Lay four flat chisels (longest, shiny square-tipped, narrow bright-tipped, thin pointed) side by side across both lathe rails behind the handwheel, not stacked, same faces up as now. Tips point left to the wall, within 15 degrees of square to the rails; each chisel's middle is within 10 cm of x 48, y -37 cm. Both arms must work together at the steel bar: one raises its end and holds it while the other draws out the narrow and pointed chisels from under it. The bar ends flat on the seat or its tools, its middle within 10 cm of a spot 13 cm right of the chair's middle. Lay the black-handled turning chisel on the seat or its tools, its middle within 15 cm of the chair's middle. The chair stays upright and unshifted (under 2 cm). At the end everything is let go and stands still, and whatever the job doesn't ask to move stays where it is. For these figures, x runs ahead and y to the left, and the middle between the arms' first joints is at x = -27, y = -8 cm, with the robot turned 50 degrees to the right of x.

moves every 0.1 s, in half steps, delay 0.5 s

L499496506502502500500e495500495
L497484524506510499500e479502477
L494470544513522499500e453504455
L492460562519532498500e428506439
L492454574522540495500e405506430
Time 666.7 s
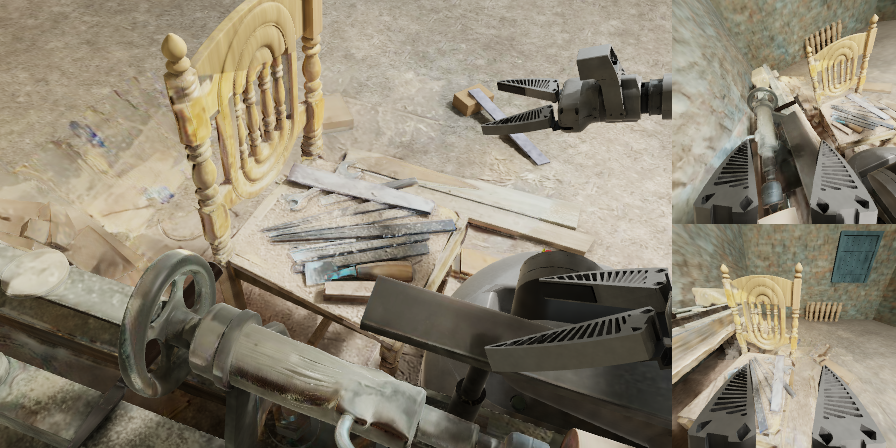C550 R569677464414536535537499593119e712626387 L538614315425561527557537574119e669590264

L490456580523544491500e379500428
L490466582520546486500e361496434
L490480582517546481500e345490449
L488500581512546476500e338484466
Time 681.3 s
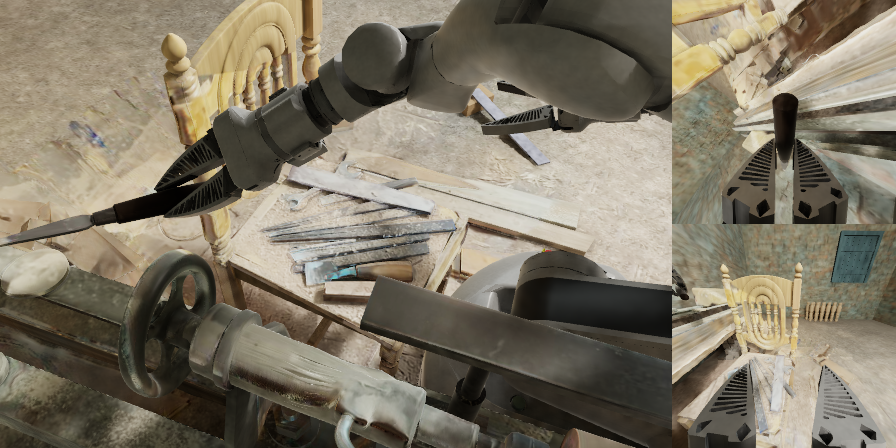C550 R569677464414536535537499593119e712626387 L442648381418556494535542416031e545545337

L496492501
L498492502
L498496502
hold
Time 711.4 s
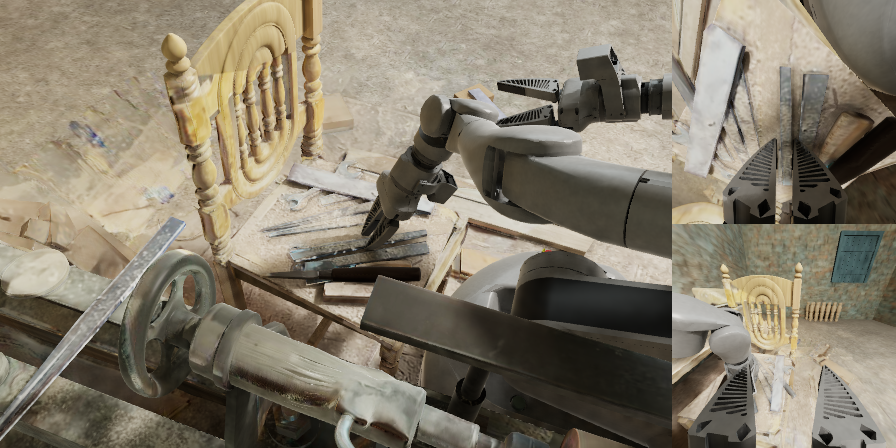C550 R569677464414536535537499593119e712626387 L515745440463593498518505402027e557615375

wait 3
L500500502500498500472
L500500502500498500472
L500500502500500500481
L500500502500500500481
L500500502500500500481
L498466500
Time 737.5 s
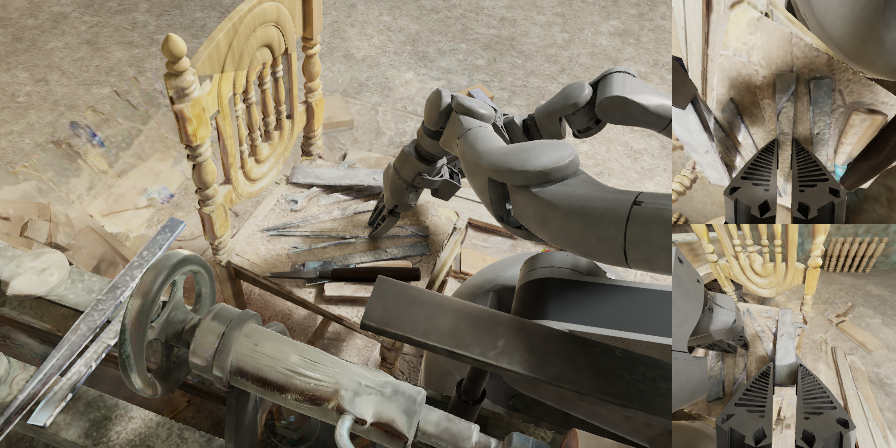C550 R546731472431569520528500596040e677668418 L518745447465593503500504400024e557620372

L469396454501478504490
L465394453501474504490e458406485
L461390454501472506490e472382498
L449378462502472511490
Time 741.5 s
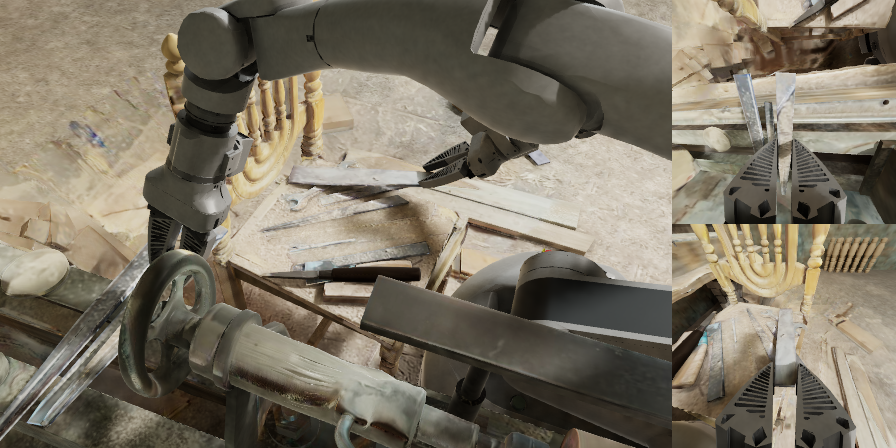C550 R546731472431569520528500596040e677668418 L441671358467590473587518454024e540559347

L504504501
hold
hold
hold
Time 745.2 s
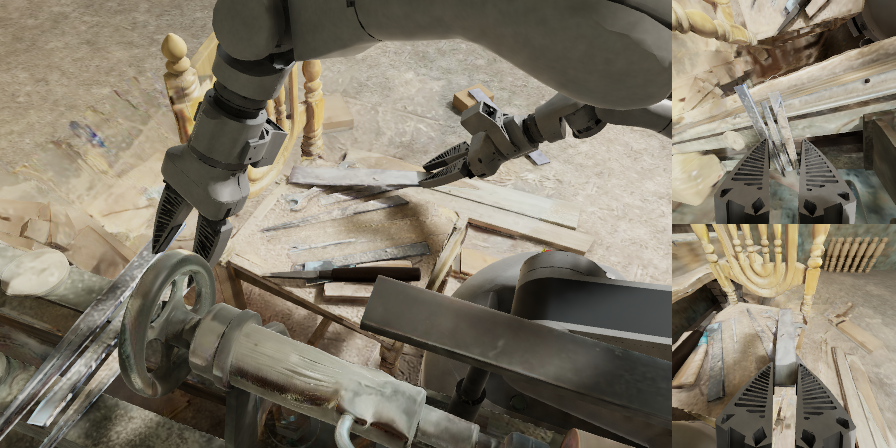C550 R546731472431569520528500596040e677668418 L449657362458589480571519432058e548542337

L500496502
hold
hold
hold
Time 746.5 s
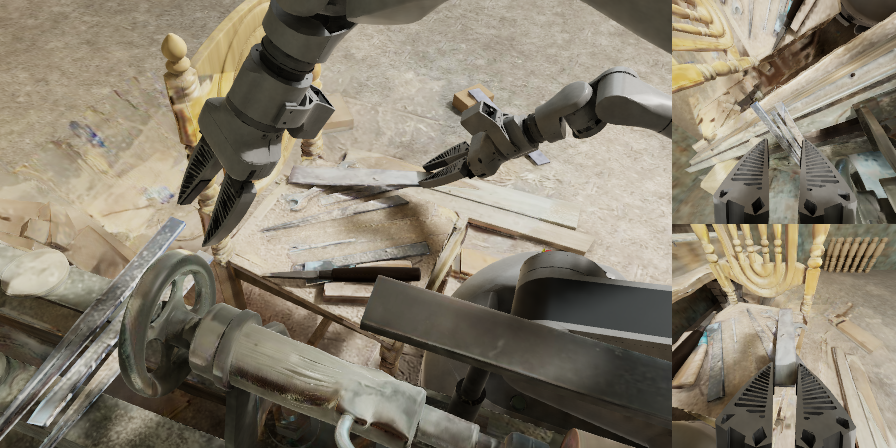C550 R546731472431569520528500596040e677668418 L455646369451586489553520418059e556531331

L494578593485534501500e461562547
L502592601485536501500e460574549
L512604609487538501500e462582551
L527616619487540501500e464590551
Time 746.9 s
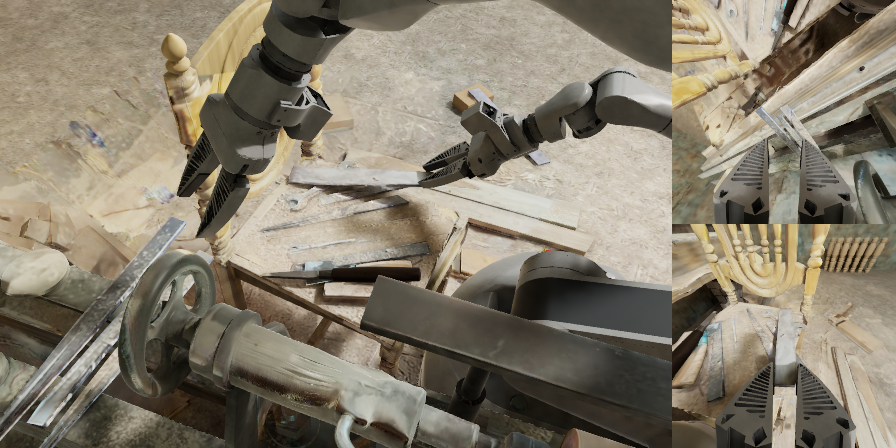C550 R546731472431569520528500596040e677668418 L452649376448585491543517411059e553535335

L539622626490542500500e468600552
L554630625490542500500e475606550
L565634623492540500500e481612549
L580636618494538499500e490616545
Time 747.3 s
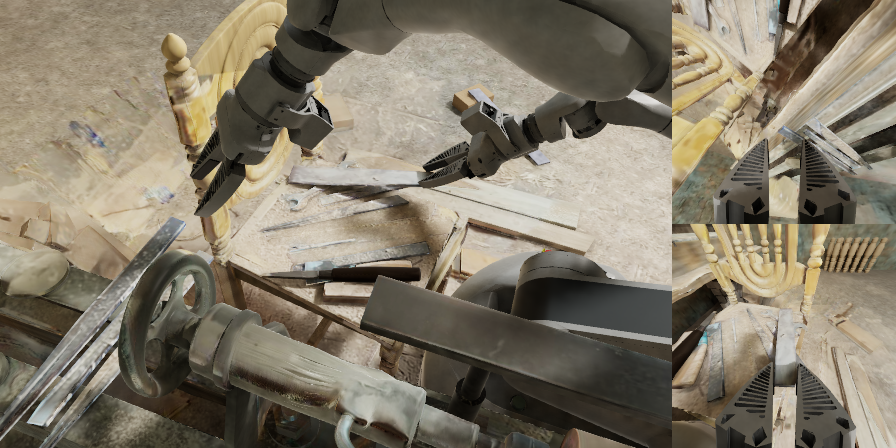C550 R546731472431569520528500596040e677668418 L450662396443582497519509402059e546547343

L589634608495534497500e497616540
L595632599497532497500e506616538
L598628583497528497500e513614534
L602620574497524497500e521610527
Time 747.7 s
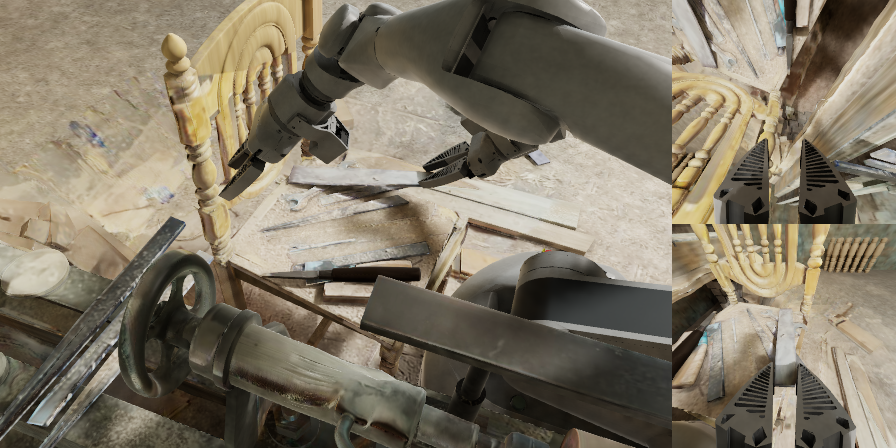C550 R546731472431569520528500596040e677668418 L456683423441580510488503401059e540566353

L599614559497520497500e525604524
L597610542497516495500e529596519
L591602533497514495500e531586515
L583592523497510495500e532578511
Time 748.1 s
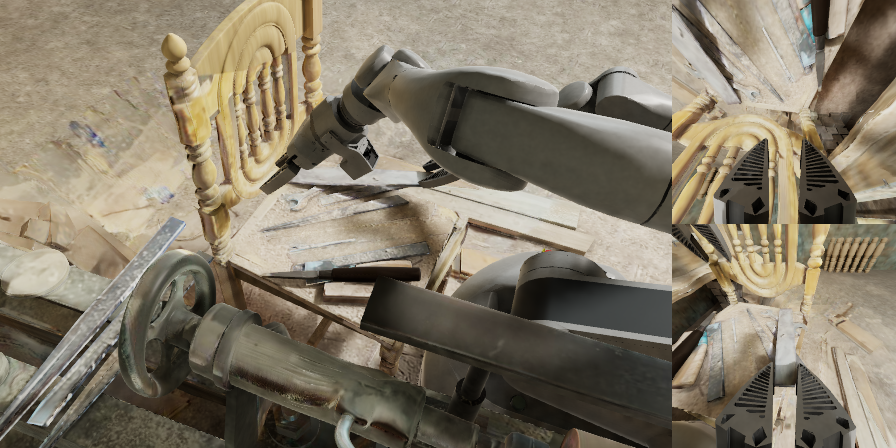C550 R546731472431569520528500596040e677668418 L468703444443579521466500406059e539585360

L579580514497508495500e533568509
L569570505497506497500e529556507
L553556502497504497500e525544506
L541542499e521532505
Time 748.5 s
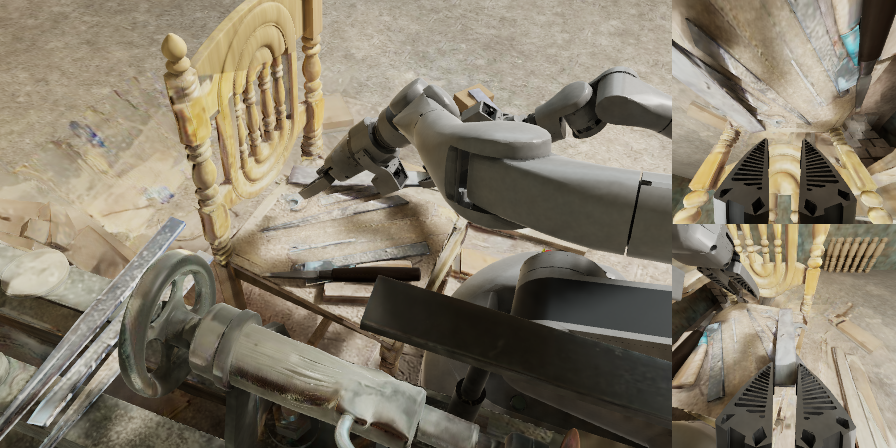C550 R546731472431569520528500596040e677668418 L488724459447579530450499413059e545607365

L527528498497502497500e514520503
L513514497e506510501
L505508495
L502504498
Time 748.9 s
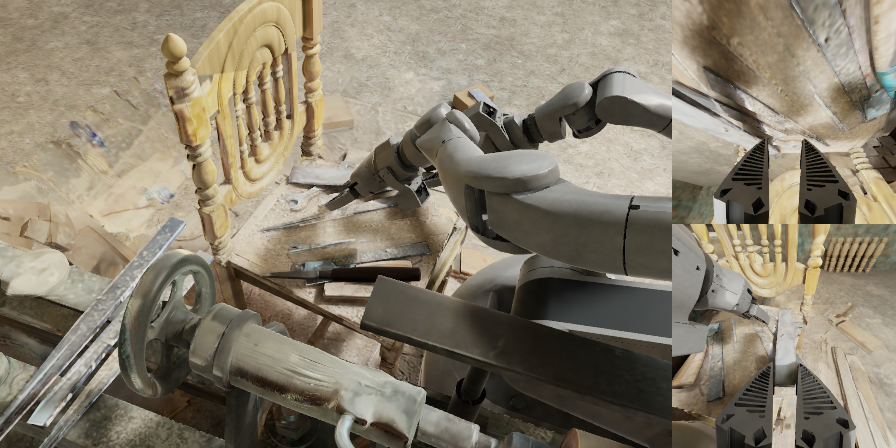C550 R546731472431569520528500596040e677668418 L500738463449580532445498417059e550619367

L502504498
L502504498
hold
hold
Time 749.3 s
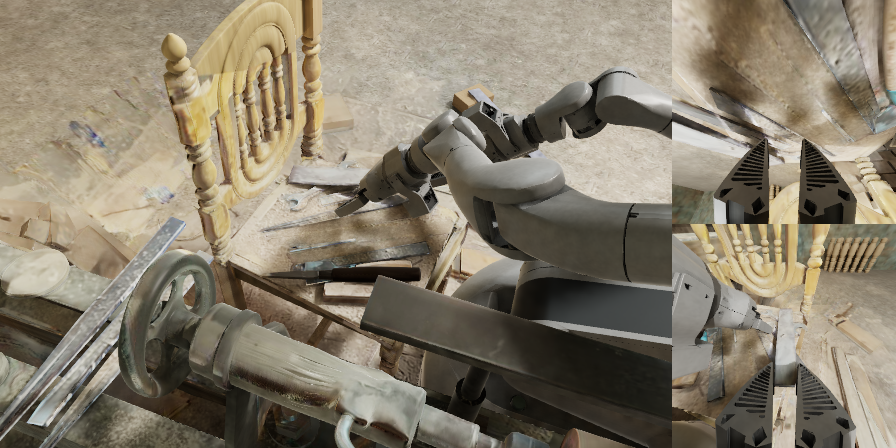C550 R546731472431569520528500596040e677668418 L504742463451581531444498417059e552622367

hold
L502502500
L502506500
L500508502
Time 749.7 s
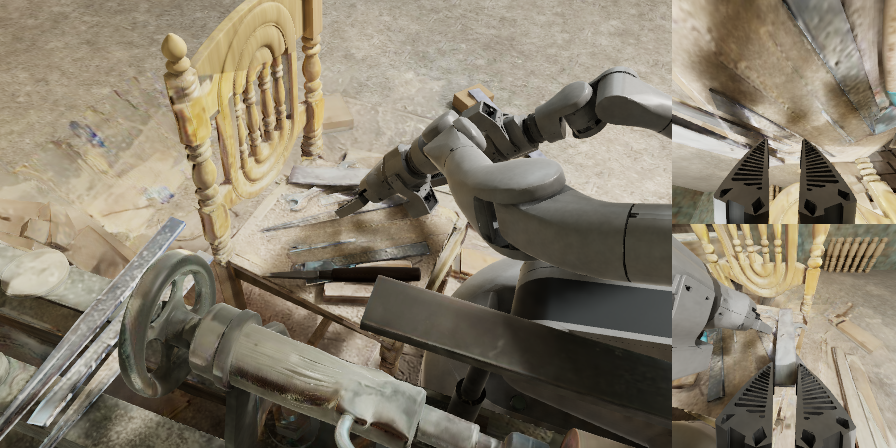C550 R546731472431569520528500596040e677668418 L504742463451581531444498417059e552622367

L500508502
L500508500
L500508500
L500506500
L500504500
L500506500
L498506500
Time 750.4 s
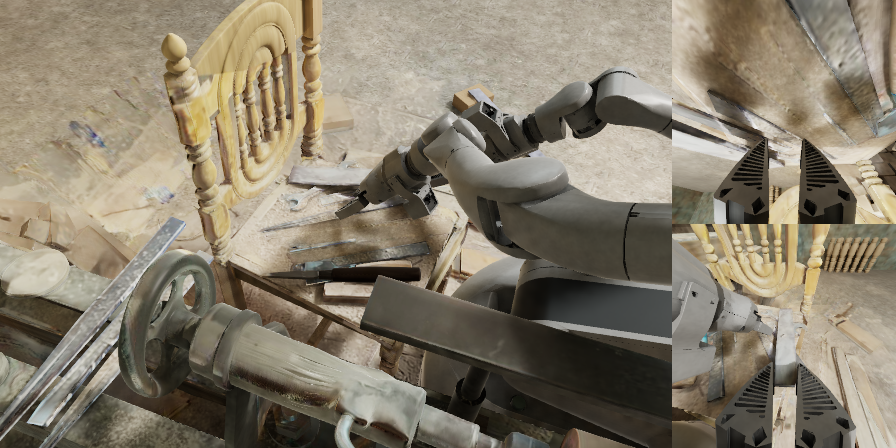C550 R546731472431569520528500596040e677668418 L505744463451581531444498417059e554623368

L500506500
L500504500
L500504500e501512494
L498506500e501512494
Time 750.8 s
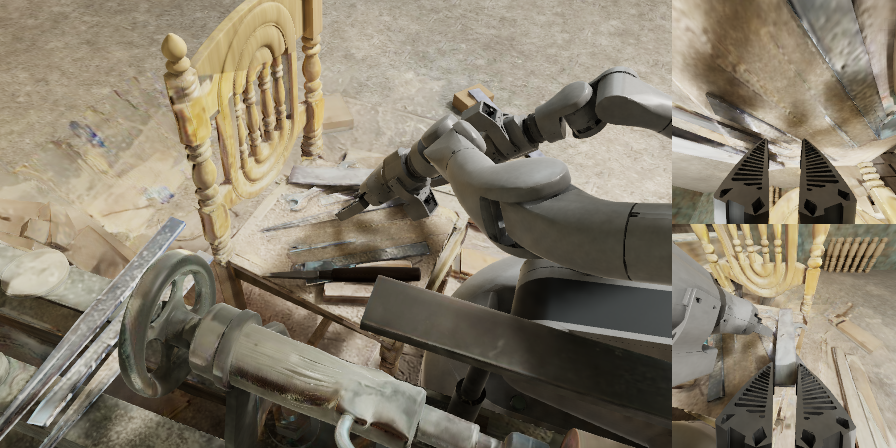C550 R546731472431569520528500596040e677668418 L505745463451581531444498417059e555624369

L502514490
L500500500
L500500500
hold
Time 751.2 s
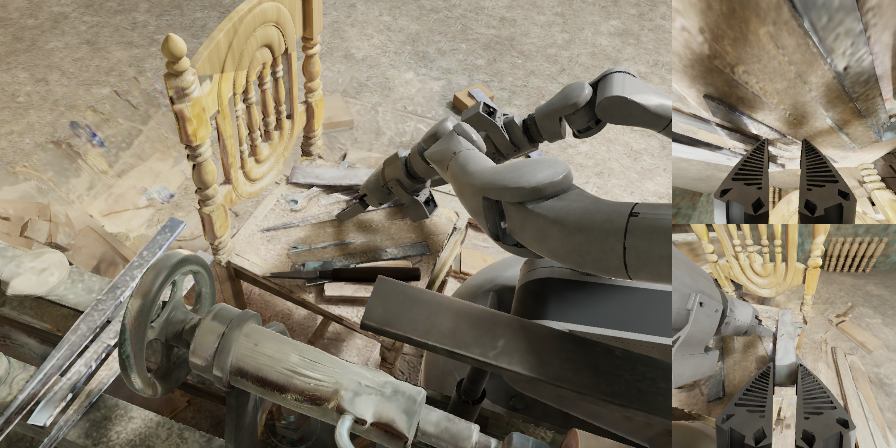C550 R546731472431569520528500596040e677668418 L505745464451581532444498417059e555624369

hold
L503502488498494498500
L507502479498490498500
L510502476499488496500
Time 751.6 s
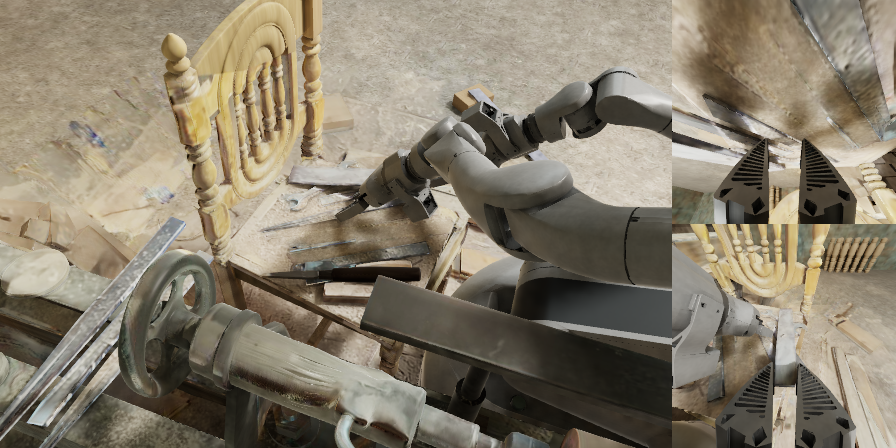C550 R546731472431569520528500596040e677668418 L505746464451581531444498417059e556625369

L510502476497488495500
L508502473497488495500
L510502474497488493500
L510502474497488493500
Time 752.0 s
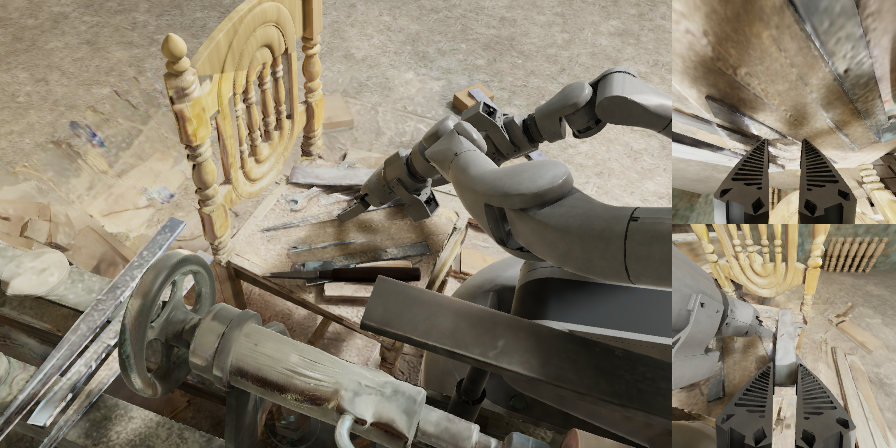C550 R546731472431569520528500596040e677668418 L505746463451582530445498417059e556625369

L510502474497488495500
L510504474497488495500
L510504472497488493500
L510502472497488493500
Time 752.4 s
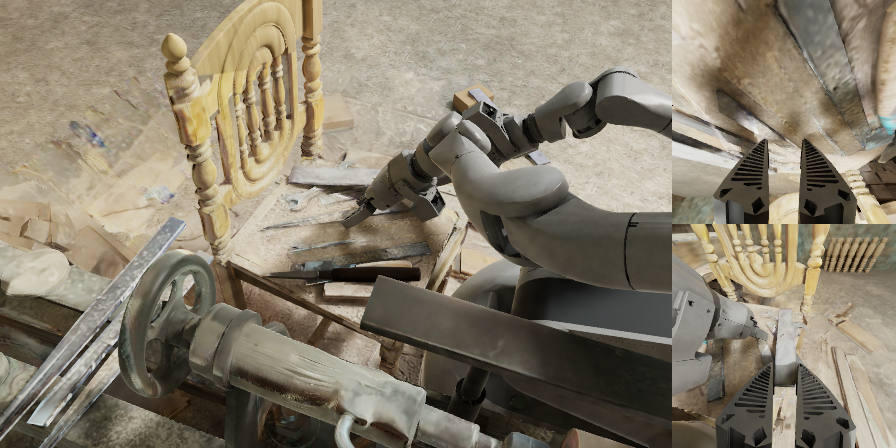C550 R546731472431569520528500596040e677668418 L508746458451584525452498412060e554626366

L508502473497488493500
L508502473497488493500
L508502473497488495500
L504502482498492498500
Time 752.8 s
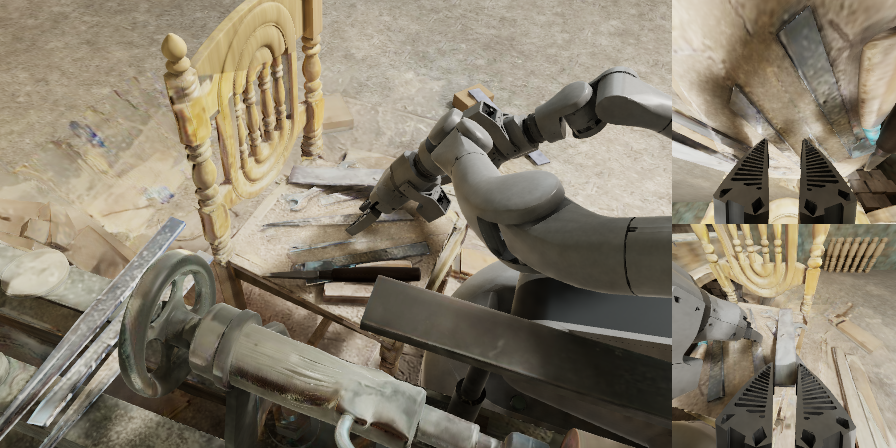C550 R546731472431569520528500596040e677668418 L510746453453586519459498409060e552627364

L505502485498492498500
L506502481497492495500
L506502483499492496500
L503492486499492496500
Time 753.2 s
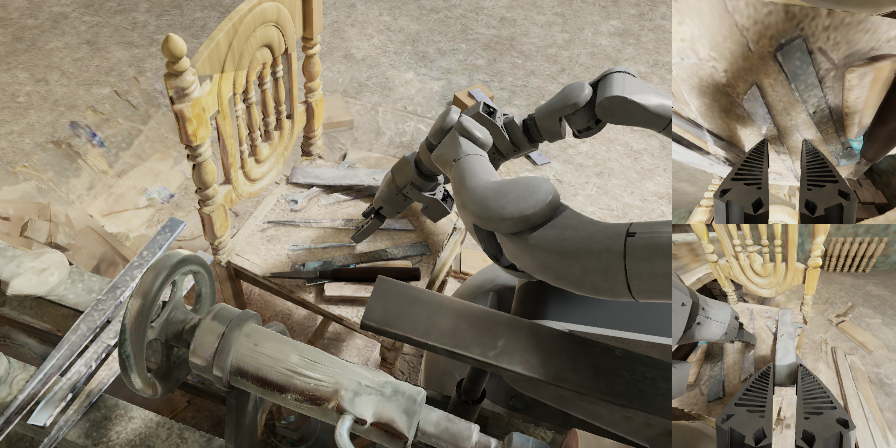C550 R546731472431569520528500596040e677668418 L512746448455588514466498406060e551627362

L502482492499490496500e492476508
L500484502501492496493e496472516
L491484512502494498492
L493492515
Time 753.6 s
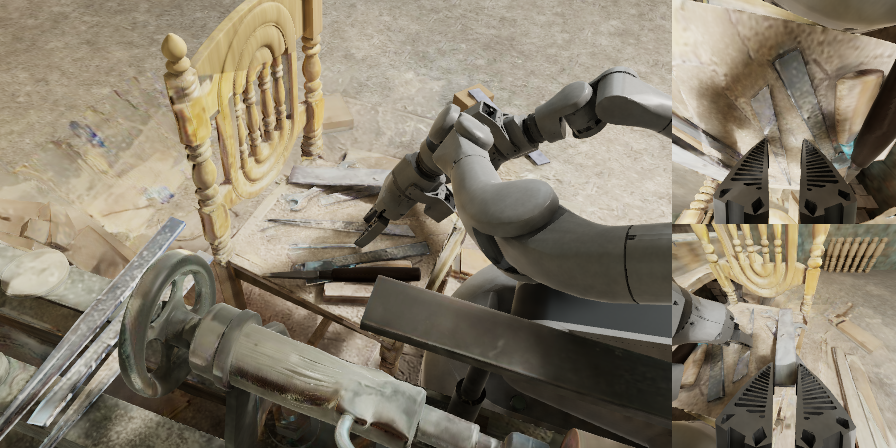C550 R546731472431569520528500596040e677668418 L513746446457589512471498404061e551628362

L497496512503496497500
L501498513503496497500
L500498510503498497500
L500498508
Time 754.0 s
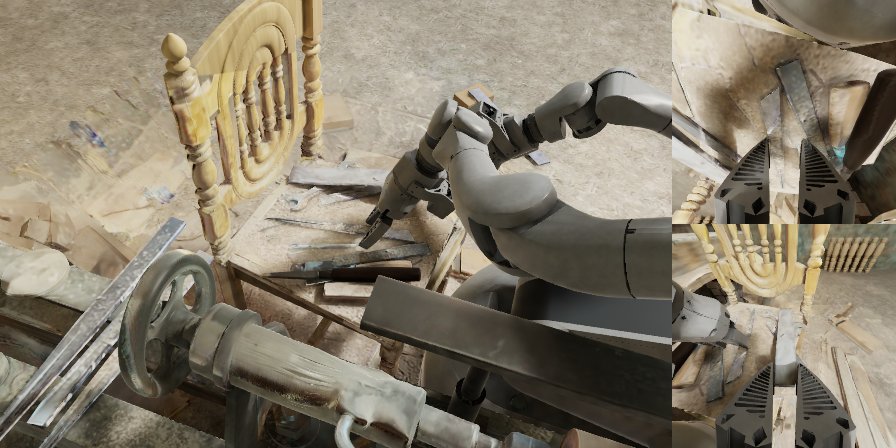C550 R546731472431569520528500596040e677668418 L514744444460591508476498403055e550625363

L499500506502498498494e502486511
L498500508502496498494e503484513
L491490512502496498500
L495494511503496497500
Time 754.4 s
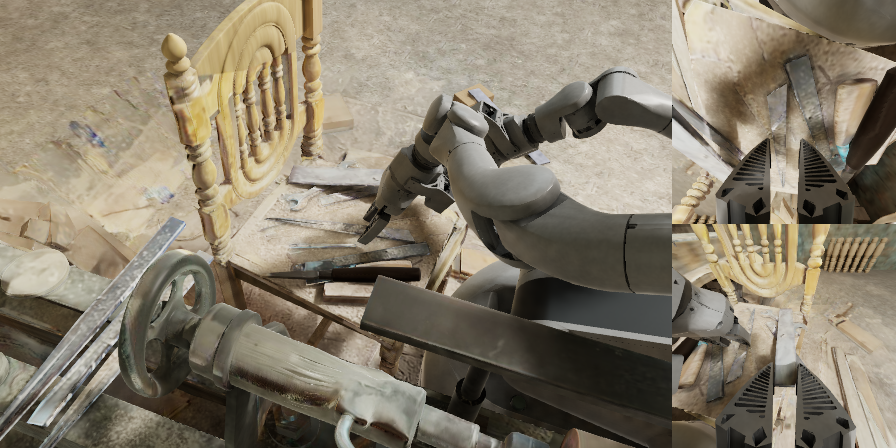C550 R546731472431569520528500596040e677668418 L514744446461592509479500402053e551624364

L497498512
L500498510503496497500
L502498509
L501500504
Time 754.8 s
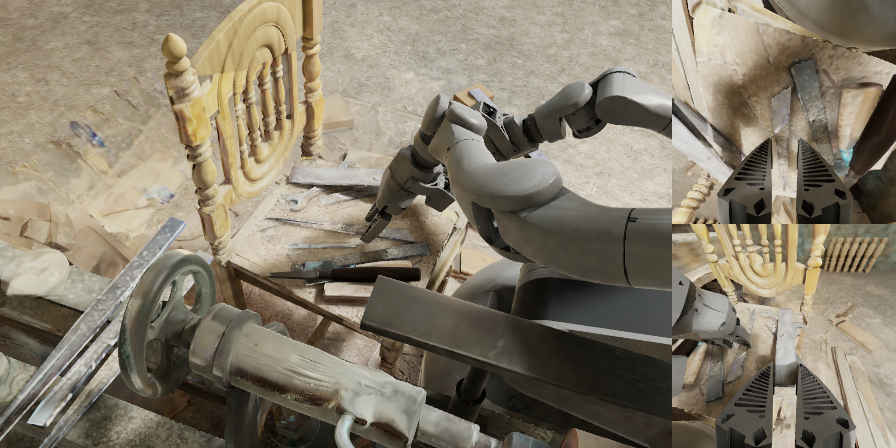C550 R546731472431569520528500596040e677668418 L515745447463593509480502402046e551622366

L501500504
hold
hold
hold
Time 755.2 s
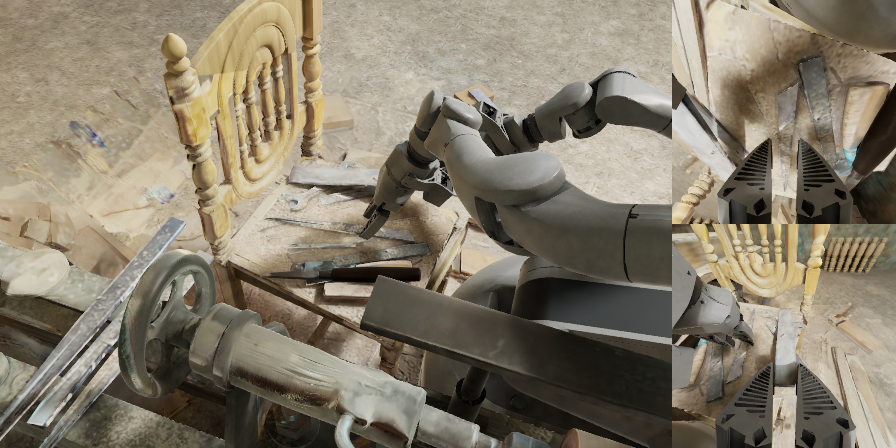C550 R546731472431569520528500596040e677668418 L514744449465593510482503402046e552622367

hold
L502502498
L501504496
L501506494
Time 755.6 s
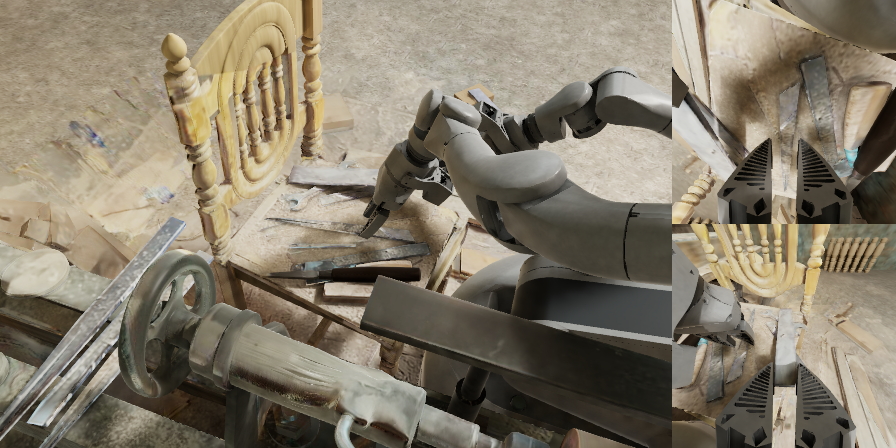C550 R546731472431569520528500596040e677668418 L514744449465593510483504402046e552621368

L499504496
L497504497
L496504499
L496506499
L498504500
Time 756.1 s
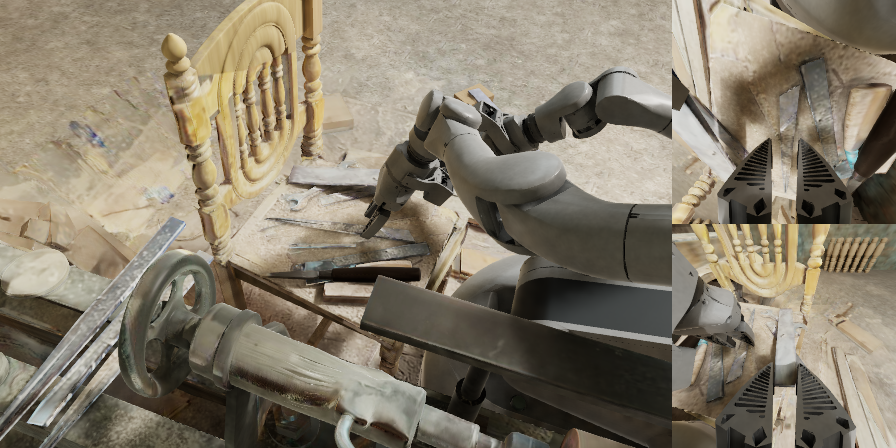C550 R546731472431569520528500596040e677668418 L515745449466593510482504402046e552622367

L498504500
L500500500
hold
hold
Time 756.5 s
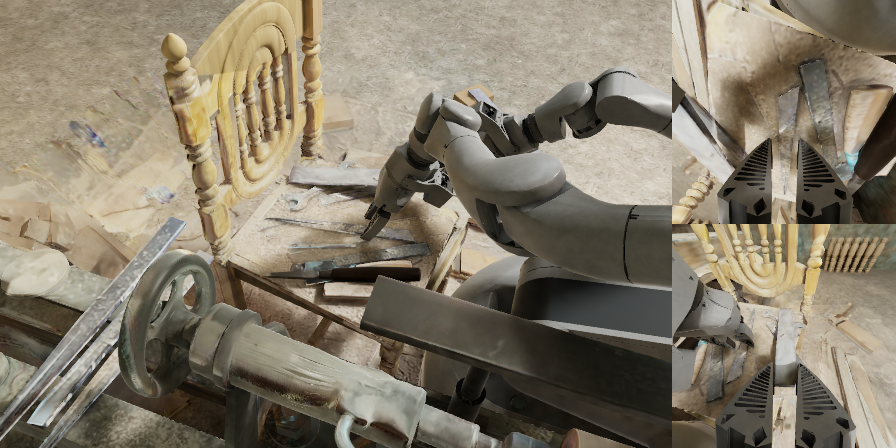C550 R546731472431569520528500596040e677668418 L515745449466593510483504402046e552622367

L497500497
hold
L496500499500500500460
L496500499500500500460
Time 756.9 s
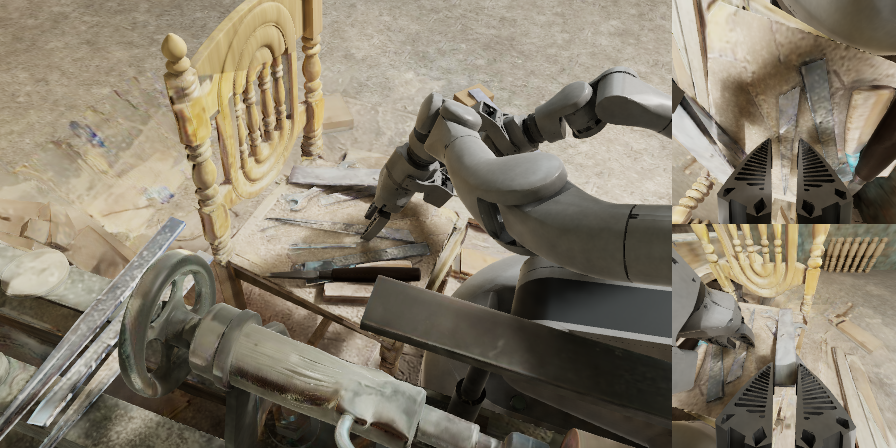C550 R546731472431569520528500596040e677668418 L515746449466593510483504402047e553622368

L500500500500500500473
L500500500500500500477
L500500500500500500477
L500500500500500500477
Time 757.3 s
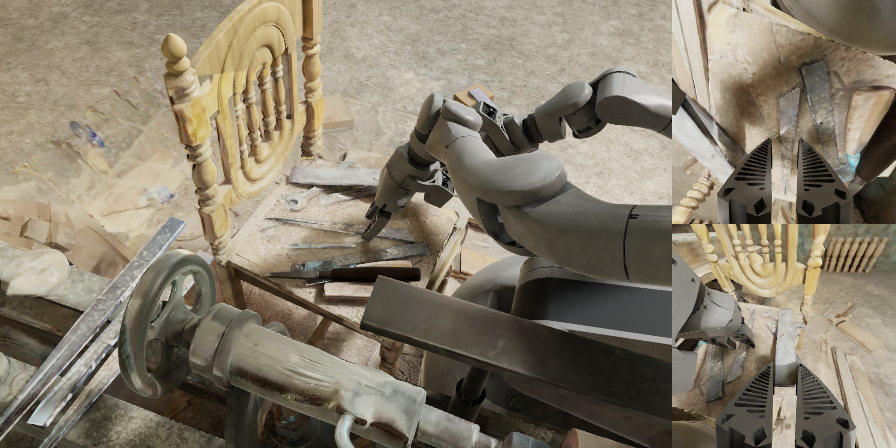C550 R546731472431569520528500596040e677668418 L515746449466593510483504402037e553622368

L503468486500498500490
L508436473500494500490
L494406464502484500490
L481396455502474502490
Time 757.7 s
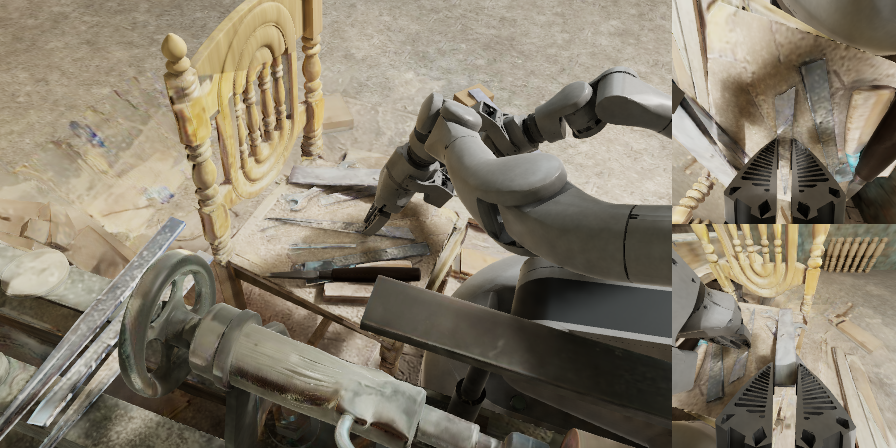C550 R546731472431569520528500596040e677668418 L515746449466593510483504402023e552622367

L474394453502470502490e459394491
L467388456501468504490
L448368466502466511490
L461376463503468507490e495368505
L464376461503468507490
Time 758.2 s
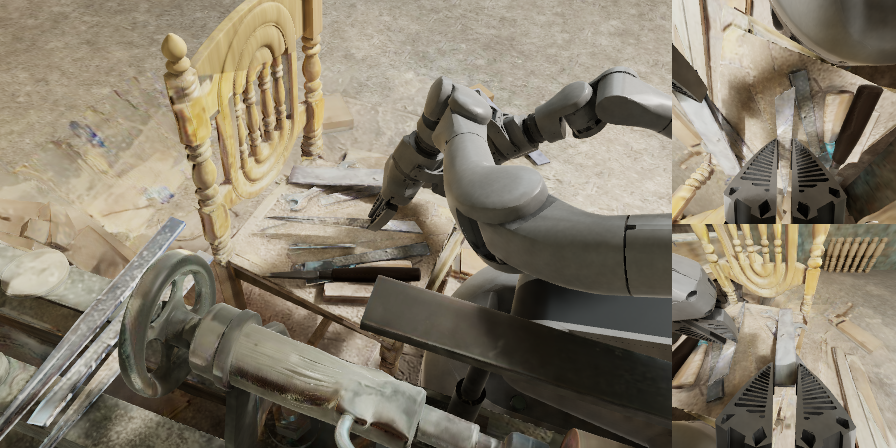C550 R546731472431569520528500596040e677668418 L517735444466594508487503401023e545620360

L461374463502468509490
L469384456501468506490e517386496
L469382456501468506490
L466378462502470509490
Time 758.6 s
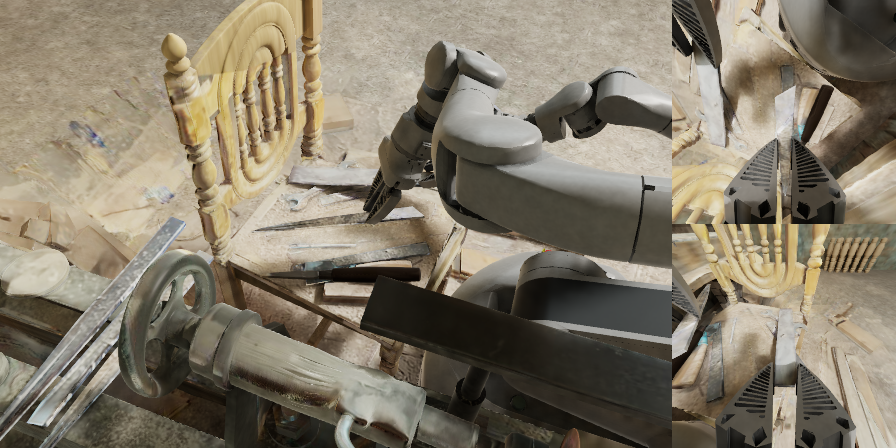C550 R546731472431569520528500596040e677668418 L514714431465594497513502401023e539597359

L471384457501468506490
L471384455501468504490
L470382459501468506490
L468382458501468506490e559408495
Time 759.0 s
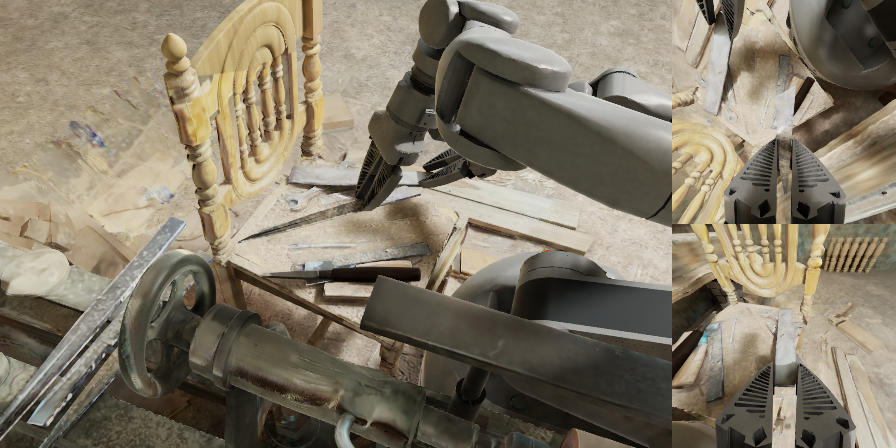C550 R546731472431569520528500596040e677668418 L511696422465593489533501406023e540577358

L470382460503468507490
L471386467503472507490
L477396466501474506490e576434509
L485432486501488506490
